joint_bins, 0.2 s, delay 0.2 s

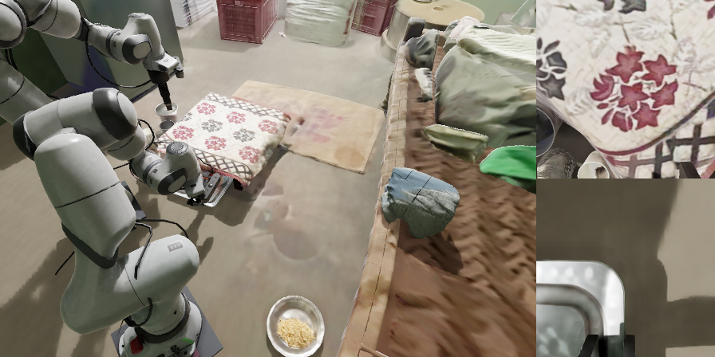R joints 84 37 -20 -133 56 171 74, 297 128 37, 11 6 -99, -87 -48 -12, 19. L joints 9 -16 19 -148 7 132 38, 377 471 303, 1 0 -100, -29 -96 0, 86. Camera 73 -608 1008, 41 52 -75, 79 -62 0

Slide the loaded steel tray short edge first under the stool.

128 134 126 137 127 127 133 9 128 128 128 128 128 128 128 248
